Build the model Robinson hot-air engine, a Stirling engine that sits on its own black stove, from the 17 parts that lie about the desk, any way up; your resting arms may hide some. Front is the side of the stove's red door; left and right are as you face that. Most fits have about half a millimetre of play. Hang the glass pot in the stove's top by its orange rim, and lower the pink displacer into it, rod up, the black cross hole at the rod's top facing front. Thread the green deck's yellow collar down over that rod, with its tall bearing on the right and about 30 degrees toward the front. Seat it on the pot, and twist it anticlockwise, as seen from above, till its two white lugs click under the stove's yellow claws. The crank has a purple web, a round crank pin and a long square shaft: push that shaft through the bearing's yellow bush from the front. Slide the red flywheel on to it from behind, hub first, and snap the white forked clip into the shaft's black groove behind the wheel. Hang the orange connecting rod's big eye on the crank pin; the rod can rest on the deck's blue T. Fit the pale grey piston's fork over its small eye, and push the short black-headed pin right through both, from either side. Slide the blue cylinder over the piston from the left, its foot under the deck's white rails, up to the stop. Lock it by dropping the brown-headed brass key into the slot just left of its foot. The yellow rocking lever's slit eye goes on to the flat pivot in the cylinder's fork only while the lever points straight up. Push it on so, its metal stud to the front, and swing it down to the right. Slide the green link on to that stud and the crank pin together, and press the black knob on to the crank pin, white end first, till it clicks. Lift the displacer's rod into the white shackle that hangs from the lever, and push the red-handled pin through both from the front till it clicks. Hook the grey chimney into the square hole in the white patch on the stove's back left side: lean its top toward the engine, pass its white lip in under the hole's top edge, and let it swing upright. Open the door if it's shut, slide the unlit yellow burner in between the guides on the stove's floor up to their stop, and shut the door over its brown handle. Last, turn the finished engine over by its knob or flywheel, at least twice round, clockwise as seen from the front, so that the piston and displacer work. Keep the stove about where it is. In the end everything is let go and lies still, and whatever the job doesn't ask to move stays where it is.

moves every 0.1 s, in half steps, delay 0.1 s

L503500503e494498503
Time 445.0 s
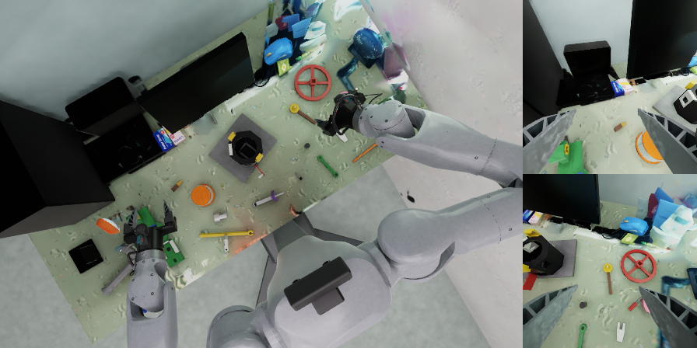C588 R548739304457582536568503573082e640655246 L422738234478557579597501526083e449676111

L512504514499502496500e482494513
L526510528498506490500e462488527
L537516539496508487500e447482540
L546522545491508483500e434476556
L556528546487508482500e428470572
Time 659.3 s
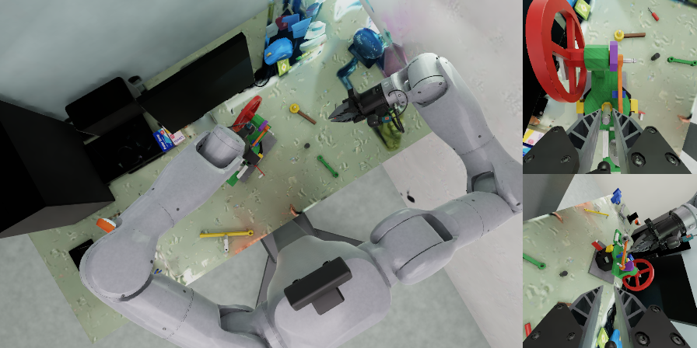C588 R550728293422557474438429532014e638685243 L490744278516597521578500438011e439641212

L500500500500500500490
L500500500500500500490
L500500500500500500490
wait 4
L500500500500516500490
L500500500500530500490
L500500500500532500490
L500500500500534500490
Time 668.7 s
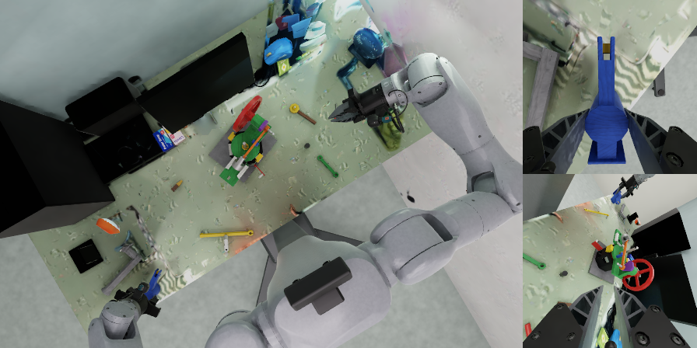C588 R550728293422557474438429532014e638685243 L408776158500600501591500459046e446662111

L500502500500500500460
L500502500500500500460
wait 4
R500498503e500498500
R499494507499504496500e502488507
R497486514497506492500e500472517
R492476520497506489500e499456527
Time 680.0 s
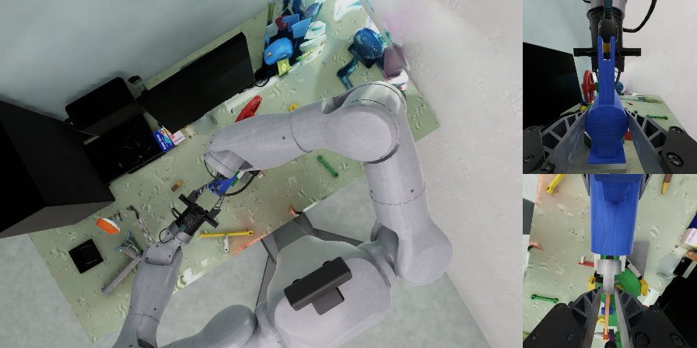C588 R487744267501600502420500561014e548632274 L472744248562499578578500438046e429689142

R501498504478502517490 L504506504
R503500503480502514490 L503506503
R503500503479504516490
R503498503472502520490
R504498504482502513490
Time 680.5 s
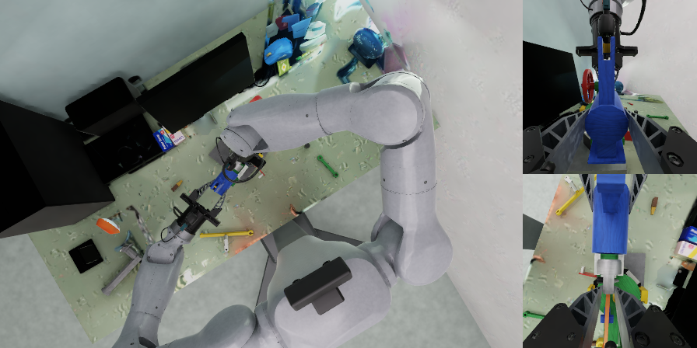C588 R487743267487598484421500561014e557635279 L473745249562499578578500438046e429690143

R503500506494504503490
hold
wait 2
L504502504
L509504508497498500490
L507502510
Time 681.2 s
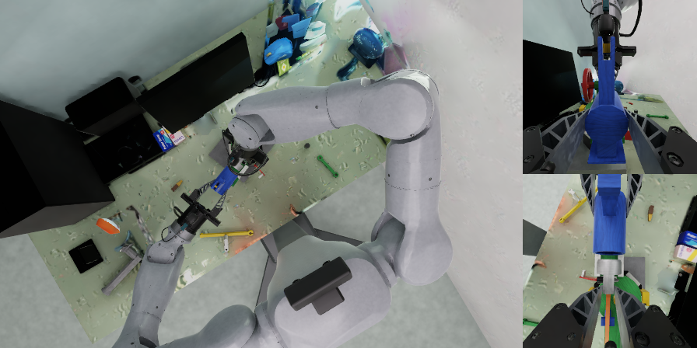C588 R487743268484596479422500562014e562637281 L473746250562501579579500438046e429691143

L509498508
L510500510
L510500510
L509498508
L509498508
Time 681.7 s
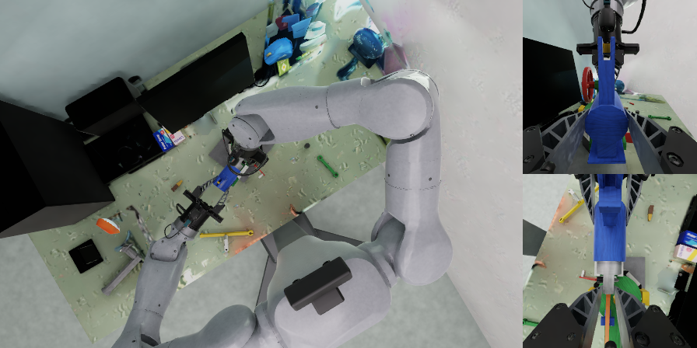C588 R487743268484596479422500562014e562637281 L475746252562501579579499438046e429692144

L506500506
L506500506503502500490
L507500507
L507500507501500499490
L503500503e506510497
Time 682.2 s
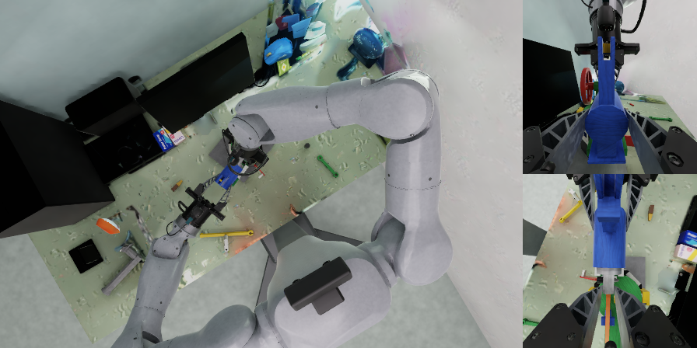C588 R488743268484596479422500562014e562637281 L477746253562499579579500438046e430693145

hold
hold
hold
hold
R500502500501500501514
R500502500501500501512
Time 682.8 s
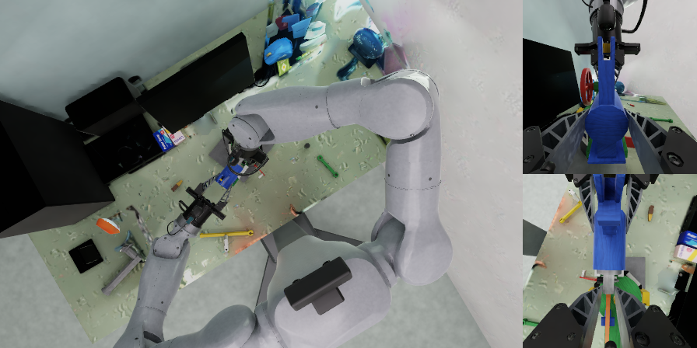C588 R487743268483596479422500562014e562637281 L476746253562499579579500438046e430694144

R501500501501498499509
hold
hold
hold
hold
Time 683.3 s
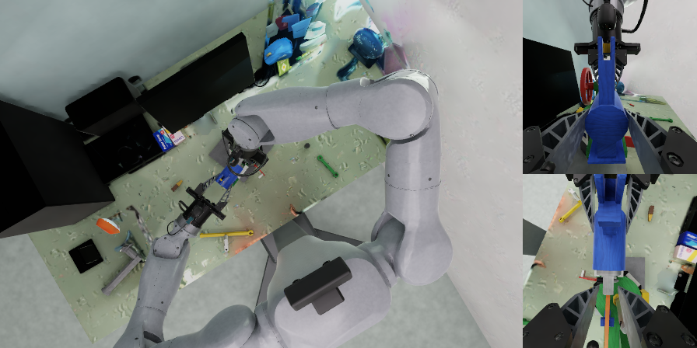C588 R487743268484597480421500562024e563635280 L477746253562499579579500438046e430694144

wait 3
R506470508e514484497
R514416520e539456485
R514398522e546448481
R503438514e528470488
R500482503
R501500496
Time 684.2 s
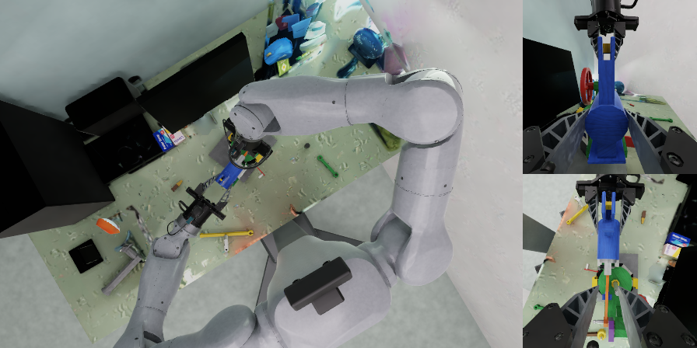C588 R490729272484597480421500562024e568629278 L477746253562499579579500438046e430694144

R501500496
R501500496
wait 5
R500500503497500503500e506504503
R502494513497500509500e520506505
R503490528497498514500e538512509
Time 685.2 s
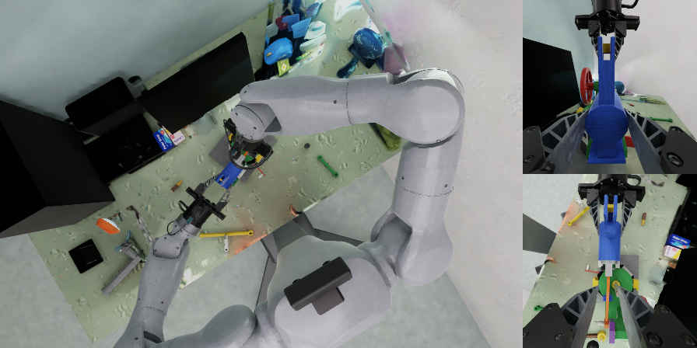C588 R490728271482596479421499561024e570630279 L477746253562499579579500438046e430694144

R508484541496496521500e555518512
R515480551496496527500e575526512
R525476560496496533500e589532509
R538476562496494535500e603540503
R553478566499494535500e610548496
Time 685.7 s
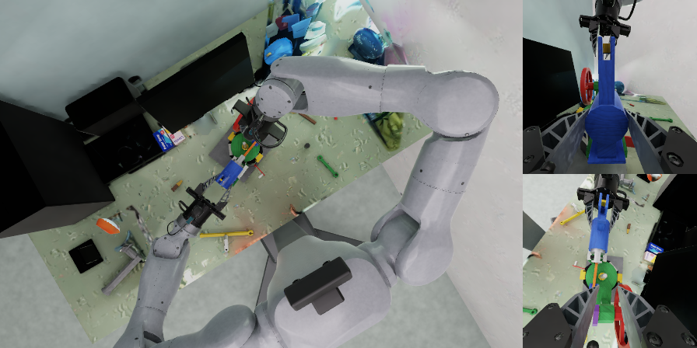C588 R493723283462589475419481556024e586635280 L477746253562499579579500438046e430694144

R567480563501494537500e616554484
R579486557502494538500e617558471
R593494548503494537500e615564459
R604502539505496532500e611568449
R611510527508496530500e602568438
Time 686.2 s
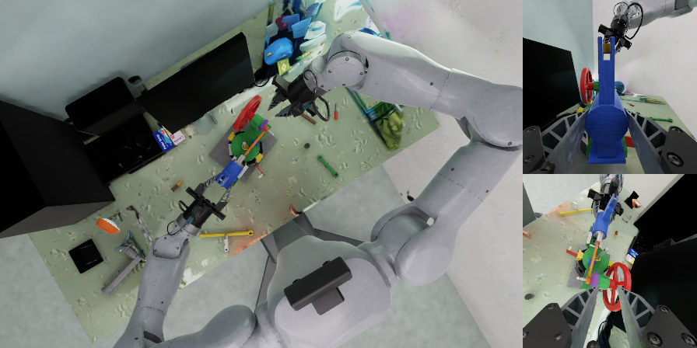C588 R511718296437573473425453546024e613649274 L477746253562499579579500438046e430694144

R611516512507496527500e592566428
R608522501507496524500e578564425
R603528491509496520500e567558423
R595530483507498515500e554552427
R583532478503498511500e543542433
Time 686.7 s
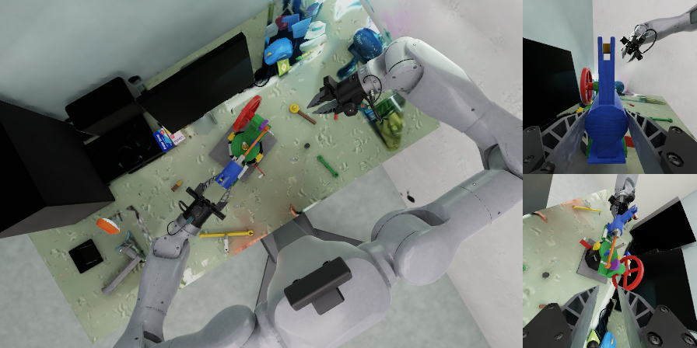C588 R540723297424560475435433534024e634665256 L477746253562499579579500438046e430694144

R566526478503498508500e530536443
R544514487504500507500e521528456
R527508493e512516473
R511506494e505506489
R503502500
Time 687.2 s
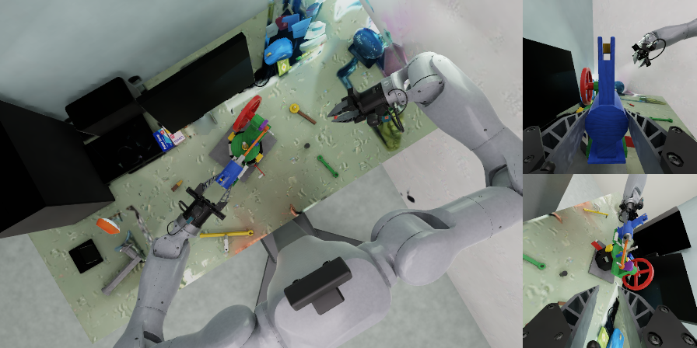C588 R550727293422557475437429533024e640671246 L477746253562499579579500438046e430694144

R501502499
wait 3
L501498501
L503498506
L506500508
L504500507
L506498508
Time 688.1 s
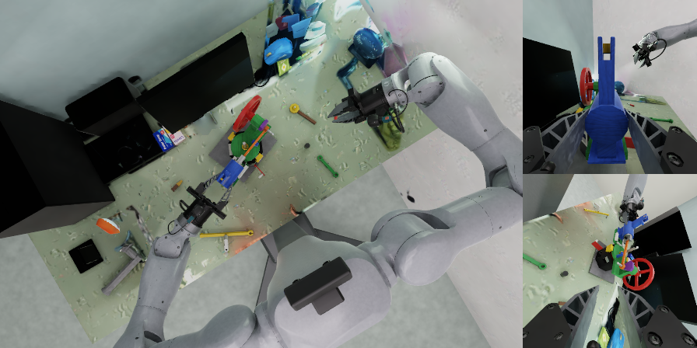C588 R550728293422557475437429533024e640671246 L477746254562499579579499438046e430695144

L507500510
L506500508
L501500504
hold
hold
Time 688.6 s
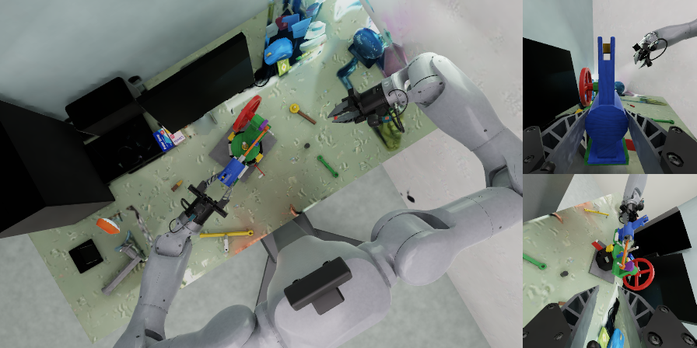C588 R550728293422557475437429533024e640671246 L478746255562499579579499438046e431696145

hold
L506500508
L510500513
L510498515
L512498517
L512498514
L510498513
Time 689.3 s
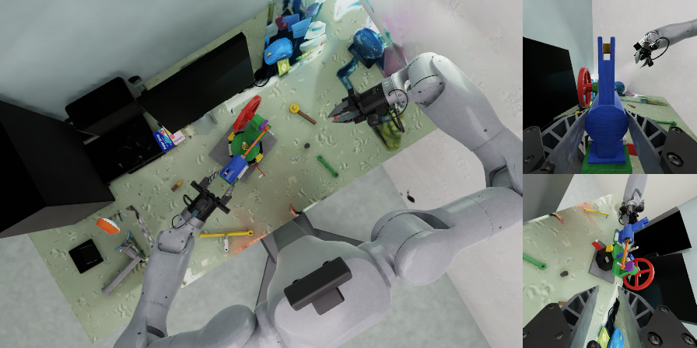C588 R550728293422557475437429533024e640671246 L481746259562499579579499438046e431698147

L509500511
L507500510
L506500508
L507500510499500501490
L506500508
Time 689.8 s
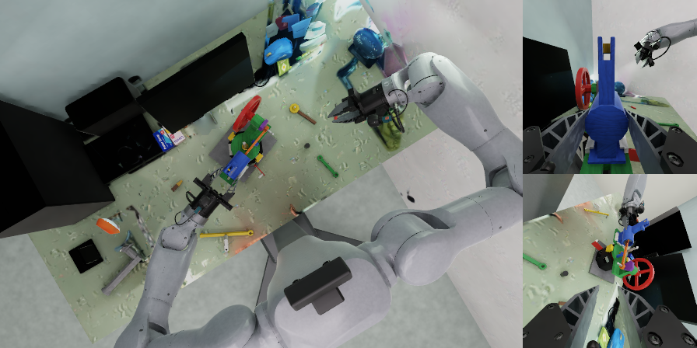C588 R550728293422557475437429533024e640671246 L482746261562499578578500438046e431699148

L503498503
hold
hold
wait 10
L503500503500500500514
L503500503500500500512
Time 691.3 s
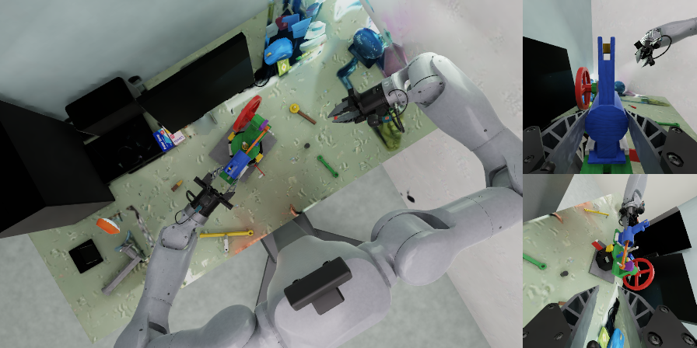C588 R550728293422557475437429533024e640671246 L482746261562500578578500438047e431699148

L503500503500500500509
hold
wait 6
L486500483e500492486
L463500452e501478465
L454502444e499472460
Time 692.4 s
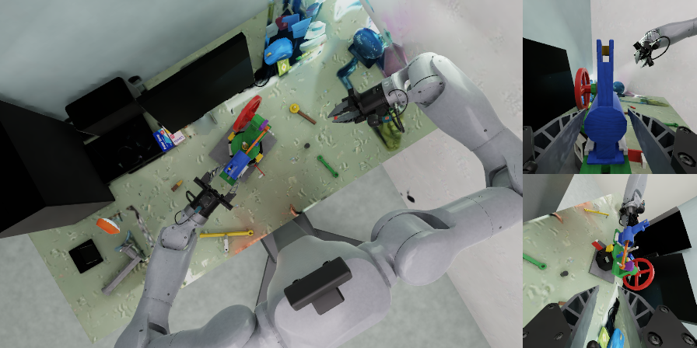C588 R550728293422557475437429533024e640671246 L480745257563499578578500437056e431698147

L473506468e500484477
L490504490
hold
hold
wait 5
L492514500496502504500e499500504
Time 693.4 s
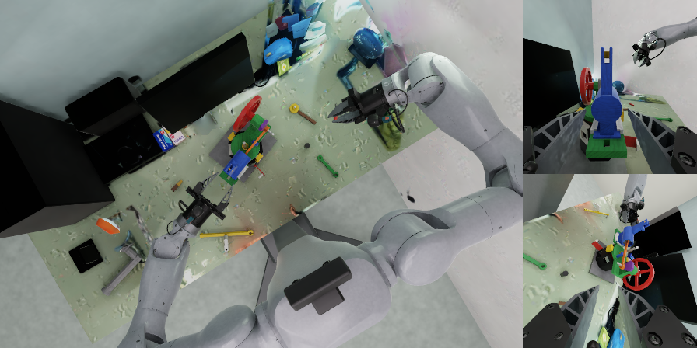C588 R550728293422557475437429533024e640671246 L477746254562500578578500438056e431696143

L466554498486508520500e495498511
L425598494474512539500e488496524
L377620489463512547500e484492534
L336618477454508550500e481488540
L310600469451502547500e481484540
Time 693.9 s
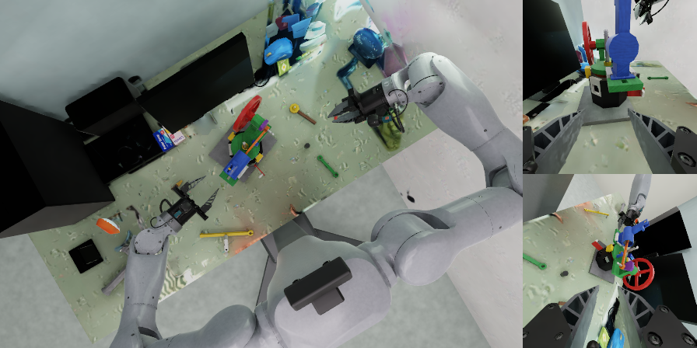C588 R550728293422557475437429533024e640671246 L454771248563542566571505429056e429694148

L311568462453496540500e484484537
L341538466461492529500e485484530
L402514480478492517500e492490520
L462504494493496507500e497496509
L494500500
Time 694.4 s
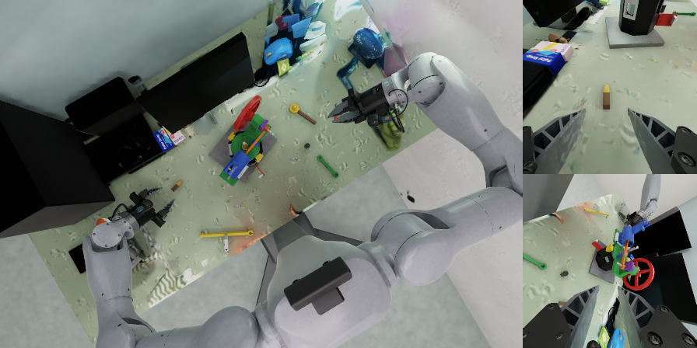C588 R550728293422557475437429533024e640671246 L422781241548571552573501431056e426691154

hold
hold
hold
hold
L509510511499502501472
L514520517497502500472
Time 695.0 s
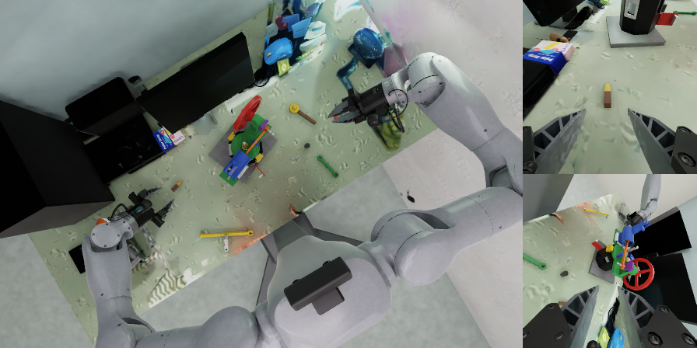C588 R550728293422557475437429533024e640671246 L422782241548571551573501431045e426691155

L519520518499500499483
L514518514
L511514511
L510514507
L509512506
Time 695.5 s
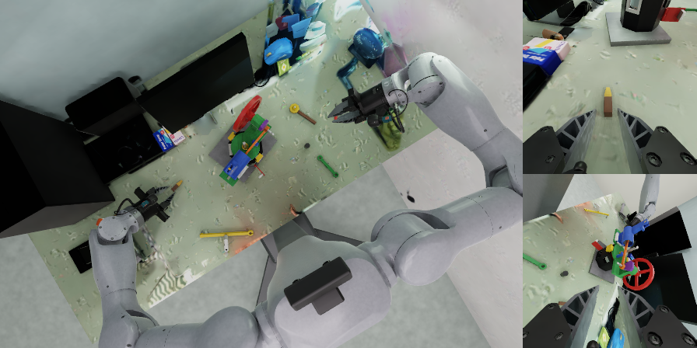C588 R550728293422557475437429533024e640671246 L425785245548571551573500431028e426694158

L509510506
L509510506
L507512504
L506510503
L504506501
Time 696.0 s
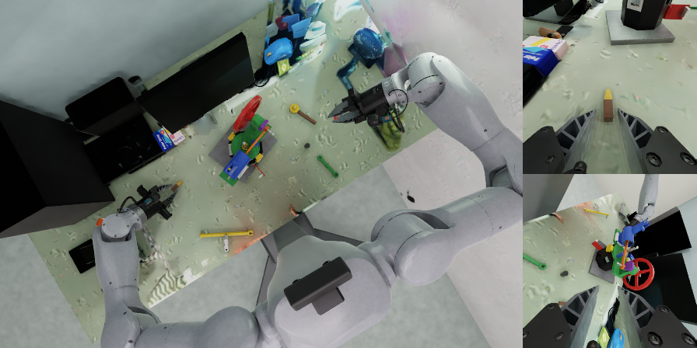C588 R550728293422557475437429533024e640671246 L426787246548571551573500431028e427695159

L503504500
L503504500
L503504500
hold
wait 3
L499500499500502500472
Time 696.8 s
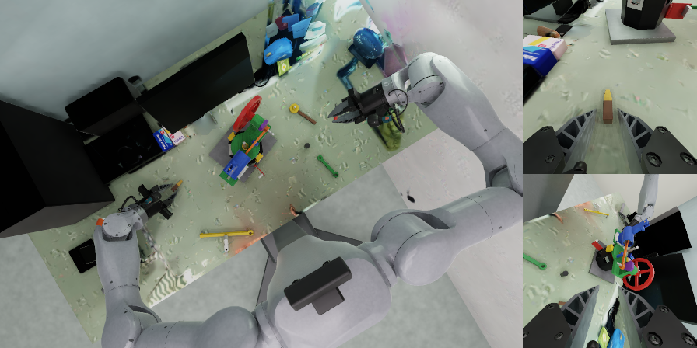C588 R550728293422557475437429533024e640671246 L427788246548571551572500431028e427696159

L499500499500502500472
L501500499499502501486
L501500499499500501489
L501500499500500500489
L501500499500500500489
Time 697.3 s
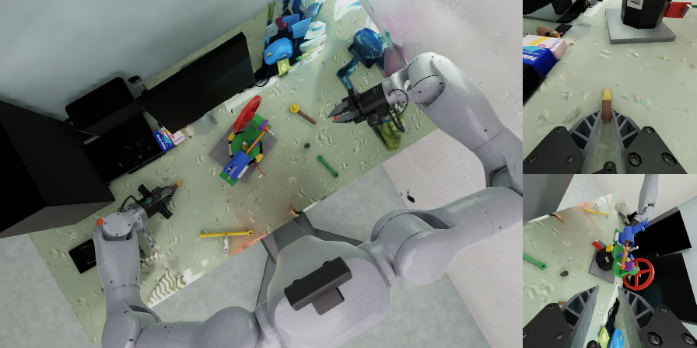C588 R550728293422557475437429533024e640671246 L427788246548572551572500431012e427695159

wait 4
L499482499e496490493
L499448499e488468480
L497436503e487462476
L496458504e493478487
L499486504
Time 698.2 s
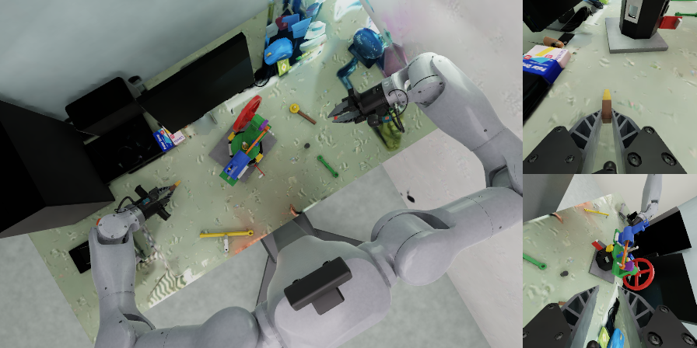C588 R550728293422557475437429533024e640671246 L427780246548572550572500431012e425691156

L499494504
L499496504
L499496504
L499494504
L499494504
L499496504
L497496506
L497496506
L497496506
L499496504
L499494504
L499496504
L500492508501500499490e500500503
L506484520503498494490e499498507
L513472538504494493490e496494513
L523462551503492489490e493490518
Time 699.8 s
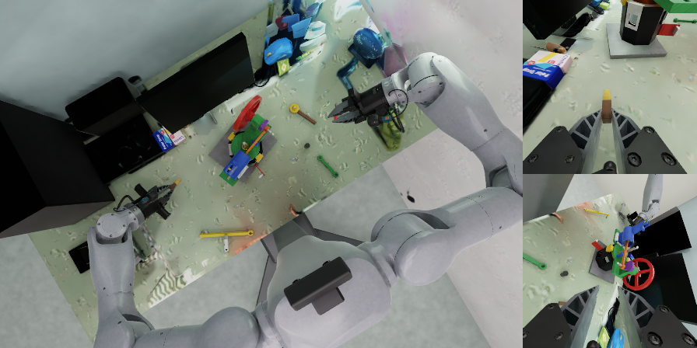C588 R550728293422557475437429533024e640671246 L428777249549570552574498433012e425690157

L533448563504492484490e490486524
L538440570504490482490e489482528
L544432573501490479490e489476531
L549426570497490477490e489472534
L552420567494490477490e488466536
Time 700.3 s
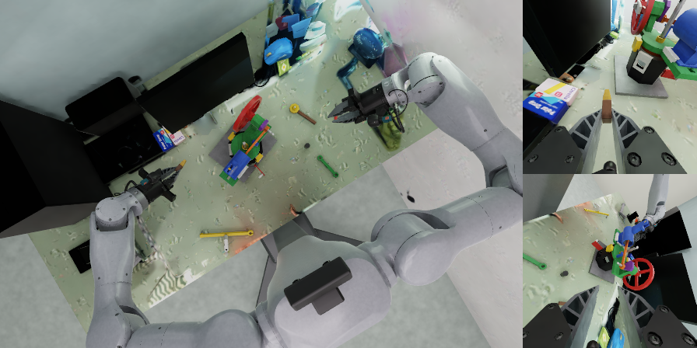C588 R550728293422557475437429533024e640671246 L438763265556560557579483441012e422685164

L553418560493490476490e488460536
L550418552490492476490e489454534
L550422540486492478490e491450533
L547422532483492478490e492446528
L547426521480494478490e495444526
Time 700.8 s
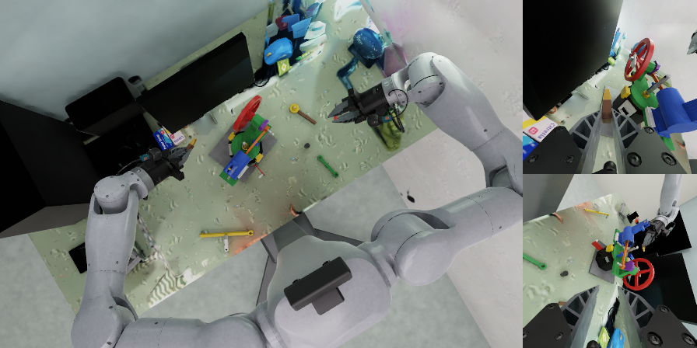C588 R550728293422557475437429533024e640671246 L452743276563554556577456454011e420674171

L541432512477494481490e498442523
L535436504476494482490e497442517
L531440497477494483490e500442511
L525446491477494486490e502444507
L521450487479494488490e504446504
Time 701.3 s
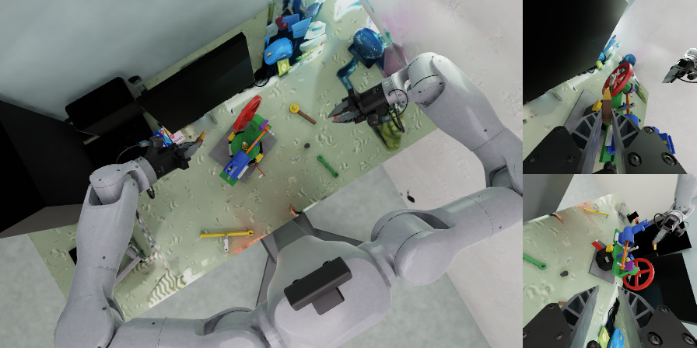C588 R550728293422557475437429533024e640671246 L460730277569553549570436470011e419662175

L515454487481494490490e504452501
L513462487483496492490e506460500
L510468490486496492490e506468500
L507478493491496494490e504476499
L503486494e503484500
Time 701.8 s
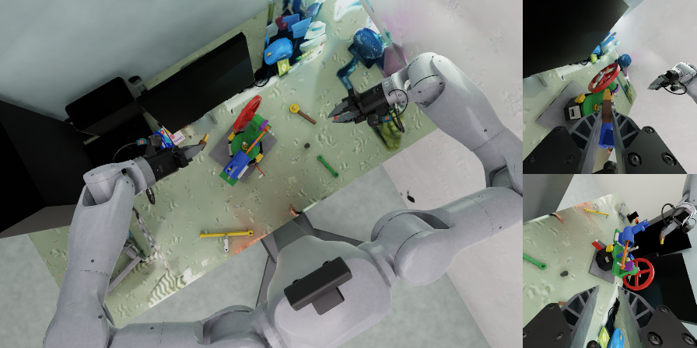C588 R550728293422557475437429533024e640671246 L464721273572554544565425486012e420652176

L501492499e501492501
L501494501
L501496501
L501496501
L501496501
L501496501
L501496501
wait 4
R494498503e497496506
R480490514e492486520
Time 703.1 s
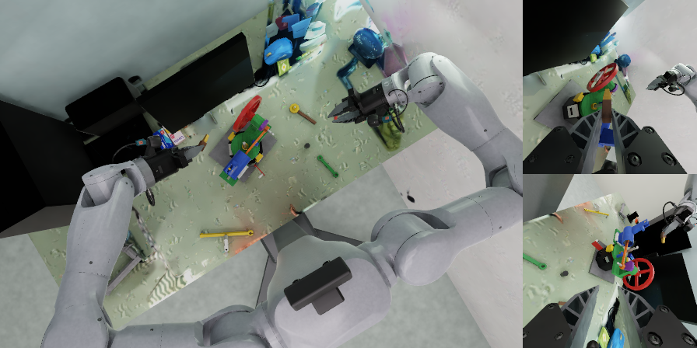C588 R550727293422557475437429533024e639670247 L464719273572554544565425486012e421650175

R458482526501500496500e481472543
R431476534503500491500e467462563
R404472530501498490500e450456577
R379476519500496492500e435456587
R356474508500494494500e417460592
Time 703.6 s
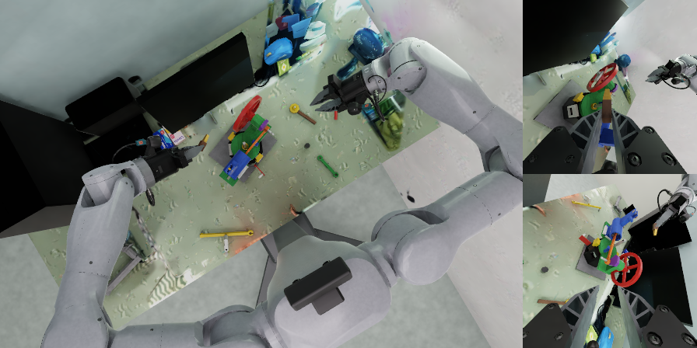C588 R531721301424561477435432534024e629663262 L464719273572554544565425486012e421650175

R336476488499492496500e401468591
R325486464496492496500e390478585
R324492440493490499500e384488574
R333494422492488500500e385500561
R352498415490490502500e393508547
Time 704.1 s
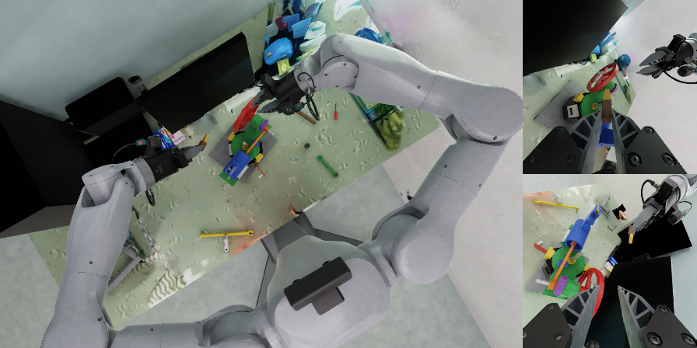C588 R489716294426561472433435534024e606657280 L464719273572554544565425486012e421650175

R376498416490492502500e407510533
R408500428493492502500e428510522
R446500453494494503500e456508511
R478502479e482504505
R494502494
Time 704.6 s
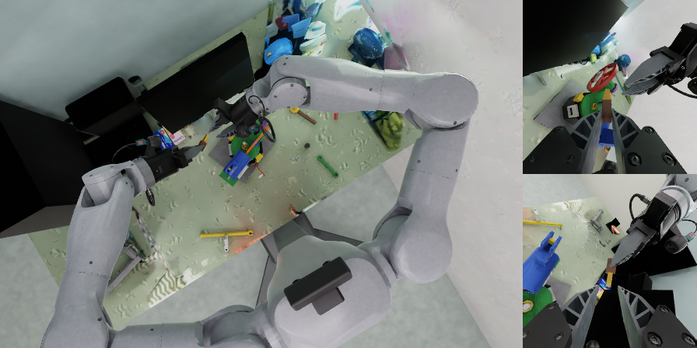C588 R469715280426558465432435535024e589659286 L464719273572554544565425486012e421650175

hold
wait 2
R483514495497504500500e486508503
R453538485493512502500e465526508
R447546477492512500500e459532508
R473530479494504500500e476520505
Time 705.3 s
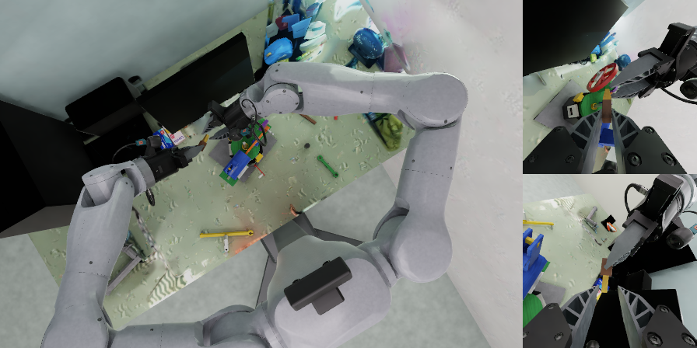C588 R463719279424556468435436541024e586661287 L464719273572554544565425486012e421650175

R493508493
hold
hold
hold
R500500500500500500476
R500500500500500500476
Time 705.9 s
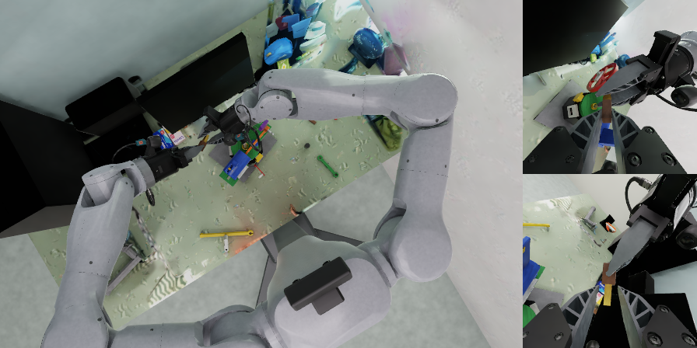C588 R461722277423555468436436542011e584663287 L464719273572554544565425486012e421650175

R500500500500500500489
R500500500500500500494
R500500500500500500494
R500500500500500500494
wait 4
L500500500499500499514
L500500500499500499512
L500500500500500500509
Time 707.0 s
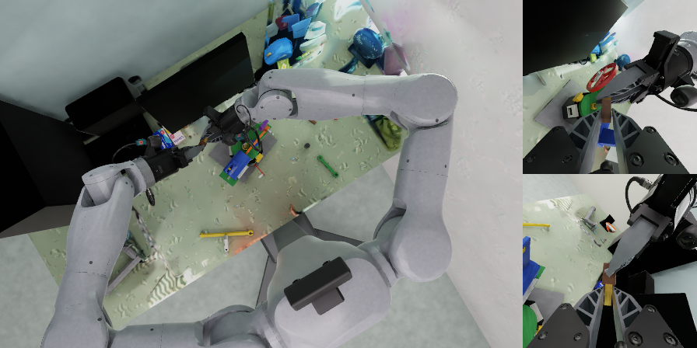C588 R461722277423555468436436542007e584663287 L464719273572553544564424486022e421650175

hold
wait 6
L483490492e498498490
L456470474e498494467
L447464471e498494462
L467478488e498498479
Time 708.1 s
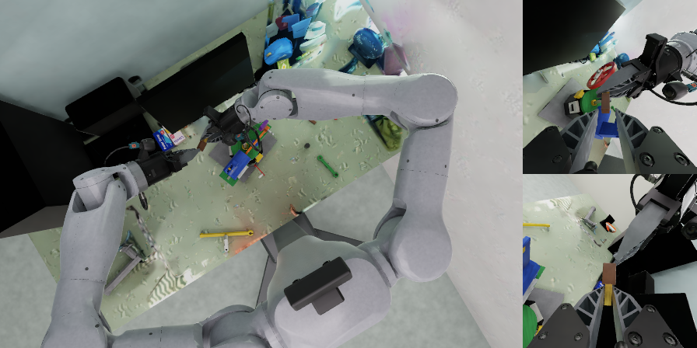C588 R461722277423555468436436542007e584663287 L458715269572554543564425486022e421649172

L491494497
hold
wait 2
L487494499506498500500e498506490
L453484491524494498500e495522456
L416472474547490498500e497544417
